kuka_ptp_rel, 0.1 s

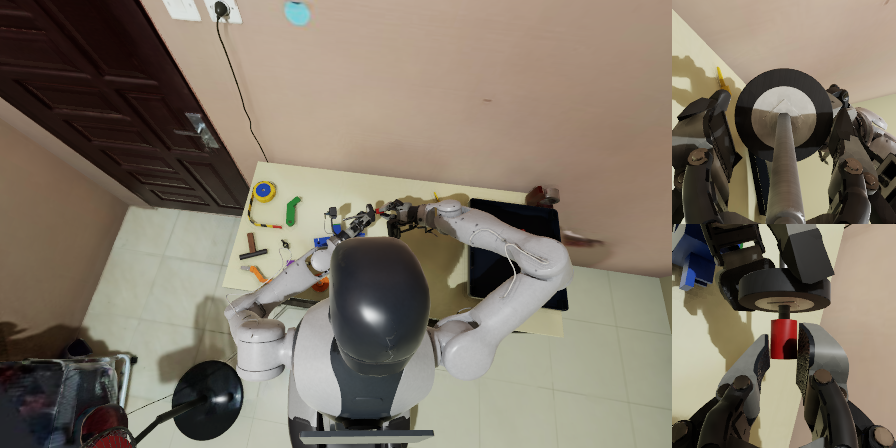R joints -140 44 118 -102 -57 -4 -27, 459 -109 168, 29 82 -50, 69 18 70, 20. L joints 62 -65 -33 -97 -17 -10 9, 451 -62 161, 69 -72 11, -22 -6 97, 70. Camera 26 56 1227, 34 1 -94, -1 -100 -1

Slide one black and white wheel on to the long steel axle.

R: GRIP(0.0)
L: GRIP(82.5)
